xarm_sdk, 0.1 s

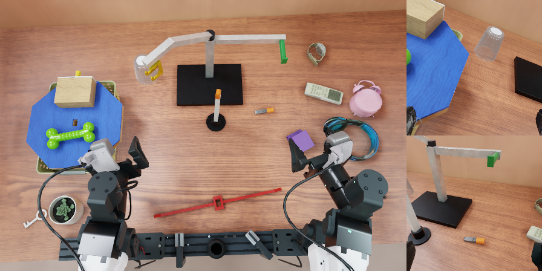R 248 -227 211, 93 31 -19, 31 -95 -4, 94. L 251 252 169, 93 7 -36, 18 -94 29, 94. Camera 33 31 895, 32 0 -95, -2 -100 -1
right.set_servo_cartesian([248.5, -226.8, 211.1, -169.0, -78.6, 7.4])
right.set_gripper_position(850)
left.set_servo_cartesian([250.6, 252.0, 169.3, 141.4, -62.7, 46.5])
left.set_gripper_position(850)

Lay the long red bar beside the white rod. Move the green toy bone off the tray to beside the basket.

right.set_servo_cartesian([239.6, -197.1, 233.4, -198.7, -75.8, 51.5])
left.set_servo_cartesian([259.8, 274.1, 186.0, 140.1, -55.0, 59.0])
